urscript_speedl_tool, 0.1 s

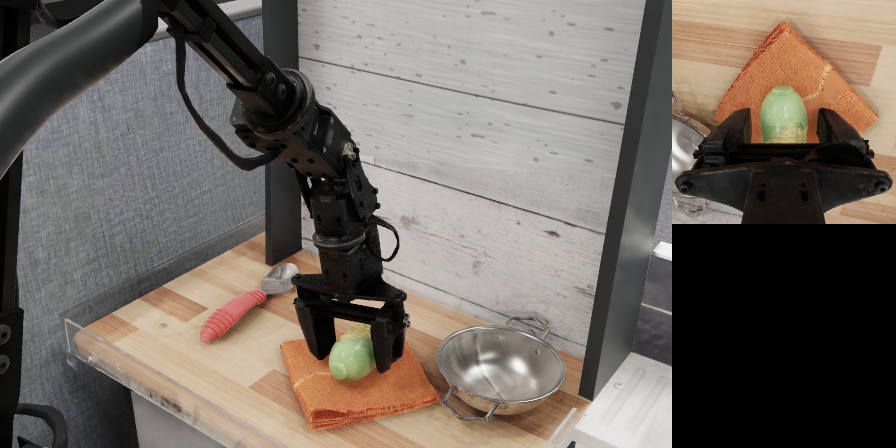R 14 369 517, 13 99 -8, -83 15 53, 55. Camera 403, 0 45 89, 100 0 0

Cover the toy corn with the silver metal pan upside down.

speedl(in_tool([-0.001, 0.012, -0.066, 0.00, 0.04, -0.02]), a=5)
rq_move(0)
